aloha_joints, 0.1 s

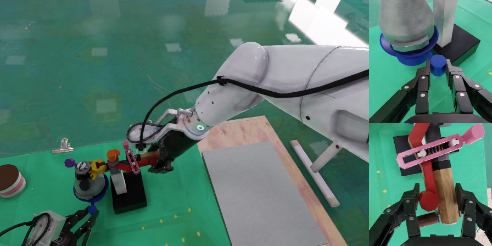R joints 112 -74 -115 39 -52 -52 15, 569 -69 196, 24 38 -89, 97 -11 21, 53. L joints -43 48 70 -76 -77 14 122, 482 112 107, 72 -48 -50, -56 -83 -2, 23. Camera 220 -48 763, 63 -19 -75, -20 -98 7
[-0.745, 0.838, 1.226, -1.323, -1.338, 0.242, 2.122, 0.23, 1.960, -1.291, -2.007, 0.674, -0.915, -0.901, 0.253, 0.56]

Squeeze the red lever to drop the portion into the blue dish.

[-0.760, 0.846, 1.264, -1.293, -1.304, 0.272, 2.073, 0.09, 1.960, -1.295, -2.007, 0.677, -0.917, -0.898, 0.257, 0.47]
